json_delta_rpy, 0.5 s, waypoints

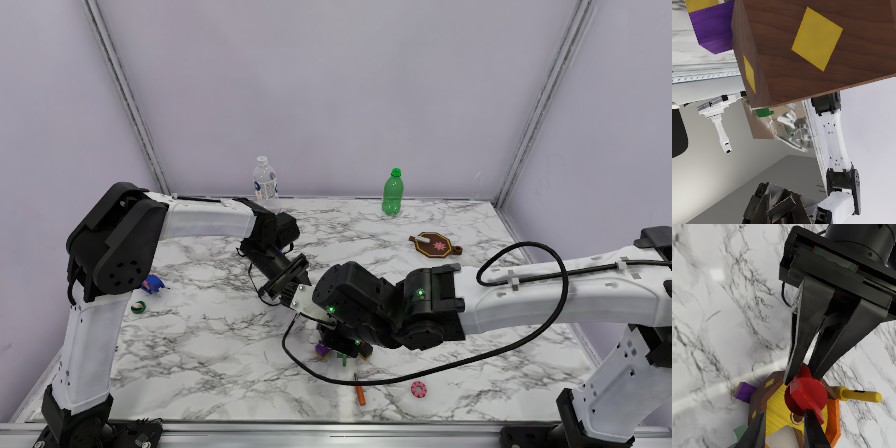R 161 16 169, 54 48 -69, 84 -34 43, 19. L 206 36 135, -60 -73 -31, 69 -68 26, 13. Camera -174 1 659, 77 -1 -64, 0 -100 1

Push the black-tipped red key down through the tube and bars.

{"right": {"position": {"x": -14.5, "y": -20.2, "z": 30.1}, "rotation": {"roll": 1.1, "pitch": -0.5, "yaw": -1.3}}, "left": {"position": {"x": -1.3, "y": 1.1, "z": -2.7}, "rotation": {"roll": 1.1, "pitch": -0.2, "yaw": -0.2}, "grip": 0.00}}
